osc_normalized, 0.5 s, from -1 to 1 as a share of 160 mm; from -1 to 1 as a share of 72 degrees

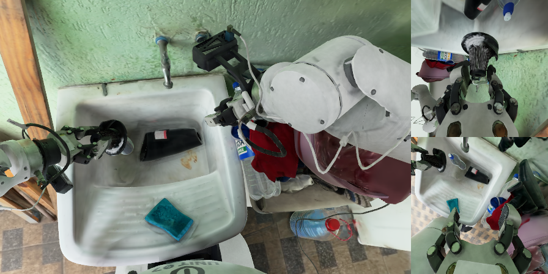R 385 -96 517, 30 28 -91, 55 -83 -8, 93. L 389 191 362, 41 -65 -64, 80 59 -9, 36. Camera 186 3 984, 29 -10 -95, -8 -99 8

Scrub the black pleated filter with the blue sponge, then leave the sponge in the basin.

[-0.136, 0.181, -0.122, -0.035, 0.107, 0.049, -0.53, 0.000, 0.222, 0.178, -0.122, 0.082, 0.164, 1.00]
